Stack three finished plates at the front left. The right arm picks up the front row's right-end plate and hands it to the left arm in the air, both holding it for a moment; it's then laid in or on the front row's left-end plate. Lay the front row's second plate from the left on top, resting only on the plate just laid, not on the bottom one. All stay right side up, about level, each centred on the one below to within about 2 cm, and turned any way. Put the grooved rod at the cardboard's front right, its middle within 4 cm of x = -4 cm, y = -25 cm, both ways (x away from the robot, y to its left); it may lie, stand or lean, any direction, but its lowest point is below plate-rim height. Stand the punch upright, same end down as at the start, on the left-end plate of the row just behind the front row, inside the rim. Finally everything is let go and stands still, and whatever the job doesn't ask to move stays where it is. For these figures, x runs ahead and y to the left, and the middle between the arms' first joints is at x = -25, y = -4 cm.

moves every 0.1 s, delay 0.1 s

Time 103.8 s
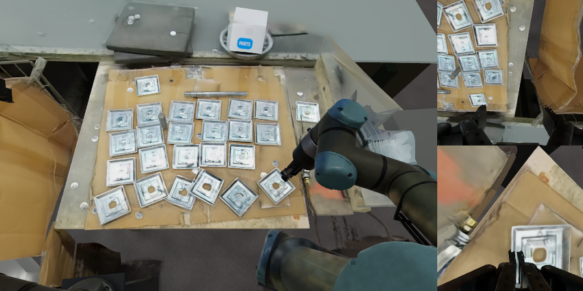C563 R561683313482597486422477442004 L404591318497590544401501490065

R486472500500502501497 L547545491494498487461
R472479500499503501497 L550548490494498486472
R450486499499506502497 L553551489493498485481
R438488499499507502497 L553551488493497485500
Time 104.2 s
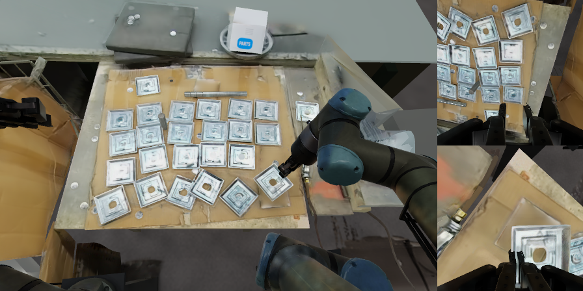C563 R555675314480597486420476444004 L420607315510592537402516487021

R428489498499509503497 L553550489493497485500
R428489499498508503497 L553550489493498486500
R427489499498509503497 L552550489493498485500
R427489499498509503497 L552551488493498485500
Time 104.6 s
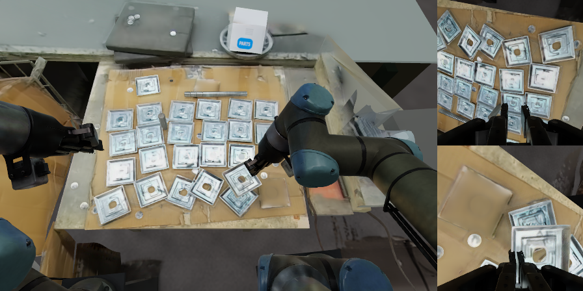C563 R529670313476596487416473453004 L440626310527592529408533481019

R427490498499509503497 L552551489493497485500
R428490498499508503497 L553551489493498486500
R440491498499507502497 L548547490494498487500
R452493499498506502497 L543542490494498488500
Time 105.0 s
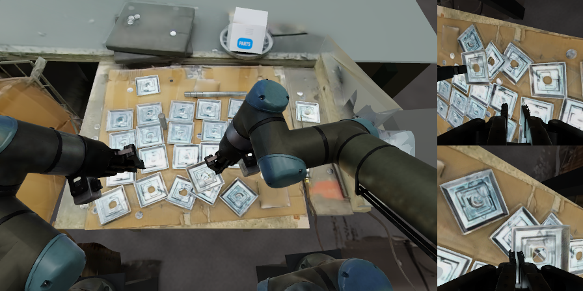C563 R503666313471595488412469463004 L459644306543587522416548475019

R474496499499503501497 L528527493496498492500
R487499500 L516516496497499496500
R498500500 L505505499
L502503499
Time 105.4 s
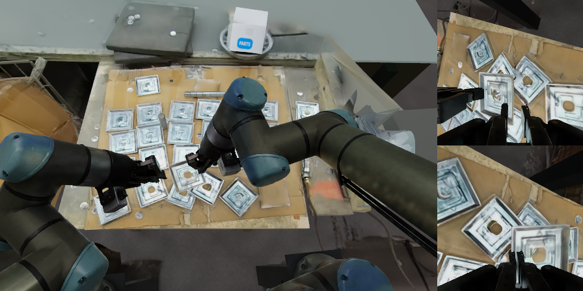C563 R494665313469594488411467467004 L469654304551584519421554471019

hold
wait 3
L502504501500500501500
L505508503499500502500
L512516505498500504500
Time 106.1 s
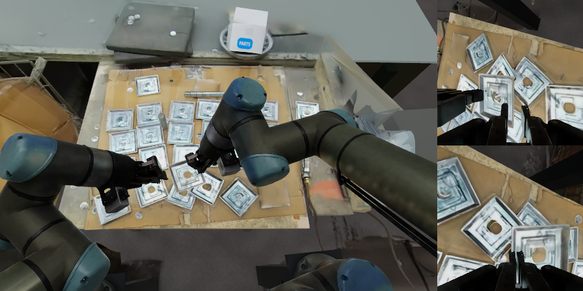C563 R494665313469595489411467467004 L469655304550584519421554471019

L517521507497499506500
L516520507498500504500
L512517506
L507510503
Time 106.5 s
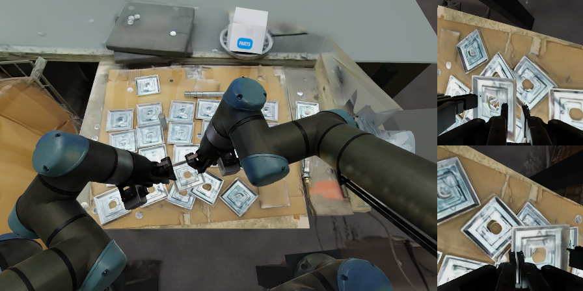C563 R494665313469595489411467467004 L474662306546587516418548469019

L504507501
L501501501500499501481
L500501500500499501481
L500499500500500500481
